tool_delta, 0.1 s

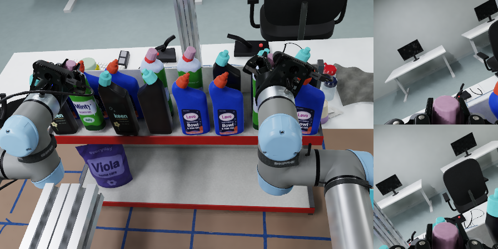R 131 588 712, 11 18 98, 87 45 -18, 30. L -389 588 767, 10 18 98, 87 45 -17, 30. Camera 1196, -10 74 66, 99 13 0

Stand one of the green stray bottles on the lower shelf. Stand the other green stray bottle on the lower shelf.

R517491495500500500470 L518491494500500500470
